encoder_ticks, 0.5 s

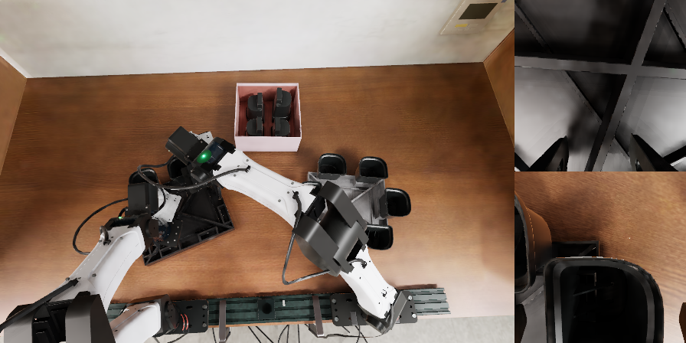R joints 51 133 112 -52 10 29, 352 136 86, 30 10 -95, 35 -94 1, 95. L joints 5 79 28 -29 1 18, 214 262 18, 18 0 -98, -23 -97 -4, 39. Camera 66 22 794, 37 -1 -93, -4 -100 -1
2624,3557,3321,1457,2160,2383,95,2103,2949,2368,1722,2055,2257,39

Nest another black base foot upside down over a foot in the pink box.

2624,3557,3321,1456,2160,2382,72,2100,2970,2336,1720,2048,2255,40
